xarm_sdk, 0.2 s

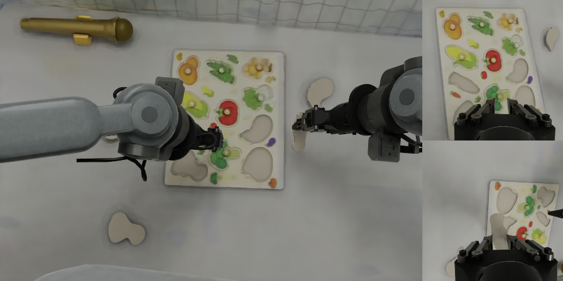R 461 -163 115, 14 42 -90, -16 90 40, 27. L 422 -8 87, 23 -32 -92, -9 -95 31, 23. Camera 105 -37 1086, 31 4 -95, 12 -99 0
right.set_servo_cartesian([461.1, -163.5, 114.7, 156.2, 11.2, -174.7])
right.set_gripper_position(256)
left.set_servo_cartesian([421.9, -7.6, 86.6, 161.2, -14.4, -0.5])
left.set_gripper_position(221)

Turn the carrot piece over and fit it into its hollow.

right.set_servo_cartesian([457.7, -144.4, 126.3, 150.9, 15.8, -170.0])
right.set_gripper_position(150)
left.set_servo_cartesian([423.9, -0.1, 110.2, 151.6, -11.8, 4.6])
left.set_gripper_position(228)
